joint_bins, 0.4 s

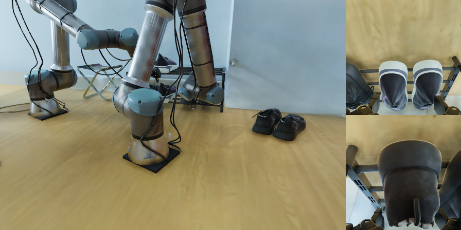R joints 68 -66 138 -207 -60 -27, 589 -332 98, 76 24 -60, -31 95 0, 83. L joints 7 -76 104 -109 -51 -104, 361 -94 179, 61 20 -77, -30 95 1, 87. Camera -482 -831 426, 76 53 -38, 57 -82 -1

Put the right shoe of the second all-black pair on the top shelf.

121 111 137 139 133 122 241 128 128 128 128 128 128 255
